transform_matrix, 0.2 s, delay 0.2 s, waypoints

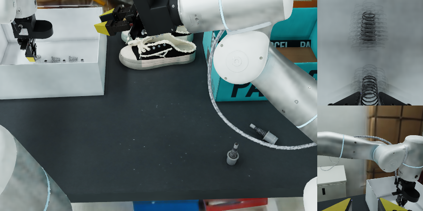R 678 159 369, 22 92 -34, 97 -23 0, 26. L 964 473 26, 0 8 -100, -100 -6 -1, 18. Camera 57 43 813, 66 -1 -75, -1 -100 1
right matrix: 0.080 0.973 0.218 0.678 0.328 -0.233 0.915 0.159 0.941 -0.001 -0.338 0.369; gripper: 0.026
left matrix: 0.057 -0.998 0.002 0.964 -0.995 -0.057 0.083 0.473 -0.083 -0.007 -0.997 0.026; gripper: 0.018

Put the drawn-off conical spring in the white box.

right matrix: 0.076 0.974 0.214 0.678 0.329 -0.227 0.917 0.159 0.941 0.001 -0.338 0.368; gripper: 0.024
left matrix: 0.058 -0.998 -0.001 0.964 -0.995 -0.057 0.079 0.475 -0.079 -0.004 -0.997 0.023; gripper: 0.000
